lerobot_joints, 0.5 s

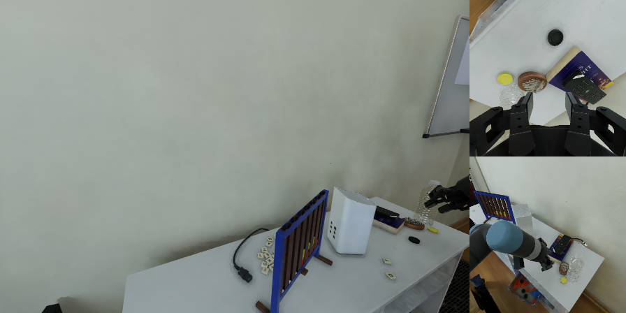R joints -250 -60 131 -176 -60 -210, 408 -369 139, 54 -3 -84, 50 82 29, 42. Camera 111 525 503, 90 -34 -28, -36 -93 0
{"j1.pos": -250.0, "j2.pos": -59.8, "j3.pos": 131.5, "j4.pos": -175.7, "j5.pos": -59.8, "j6.pos": -210.4, "grip.pos": 49}

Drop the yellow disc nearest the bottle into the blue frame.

{"j1.pos": -253.8, "j2.pos": -42.3, "j3.pos": 119.9, "j4.pos": -182.2, "j5.pos": -55.7, "j6.pos": -245.0, "grip.pos": 49}
